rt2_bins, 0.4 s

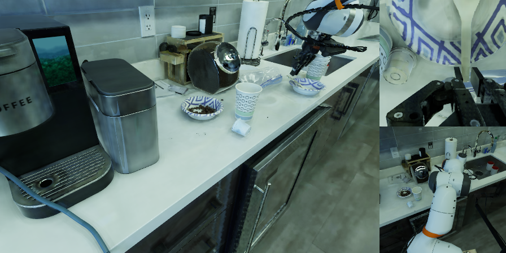R 731 -316 71, 31 3 -95, -6 100 1, 20. Camera 91 566 404, 74 -40 -55, -46 -89 2

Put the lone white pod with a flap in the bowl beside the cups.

0 110 157 176 124 128 136 72
